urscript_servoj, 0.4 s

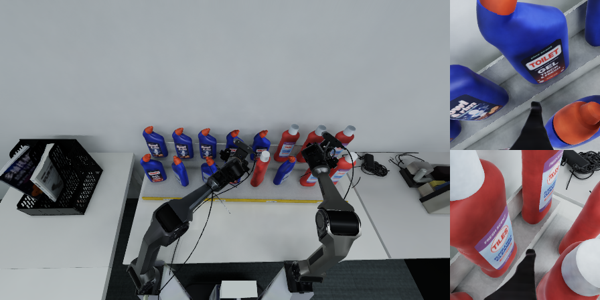R joints -2 100 -87 -48 56 71, 434 -455 261, 42 -64 -65, -84 -55 0, 73. L joints -48 119 -114 34 54 -23, 438 -46 236, 73 -9 -68, -44 -82 -36, 65. Camera -71 30 947, 62 -4 -79, -2 -100 3
servoj([-0.0407, 1.7461, -1.5152, -0.8335, 0.9813, 1.2451]) # right
rq_move(71) # right
servoj([-0.8355, 2.0833, -1.9837, 0.6012, 0.9507, -0.4087]) # left
rq_move(90) # left

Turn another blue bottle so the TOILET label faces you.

servoj([0.1882, 1.6791, -1.5080, -0.7720, 1.1018, 1.1788]) # right
rq_move(81) # right
servoj([-0.8152, 1.8629, -1.7161, 0.6656, 1.0403, -0.9302]) # left
rq_move(88) # left
